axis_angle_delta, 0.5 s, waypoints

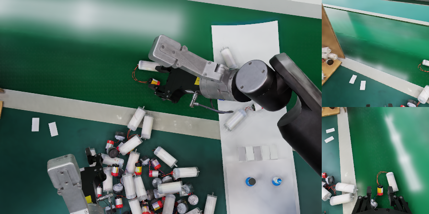R 499 -23 81, 36 61 -70, 86 -52 -1, 33. L 366 164 80, 78 11 -62, 14 -99 -1, 35. Camera 271 16 955, 19 -3 -98, -18 -98 0

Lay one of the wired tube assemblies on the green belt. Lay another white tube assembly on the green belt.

right position: -11.9 -5.3 -1.0; rotation: -0.05 -0.03 1.00 13.9; gripper: 3.3
left position: -2.6 -2.3 -2.1; rotation: -0.33 0.53 0.78 2.7; gripper: 3.6
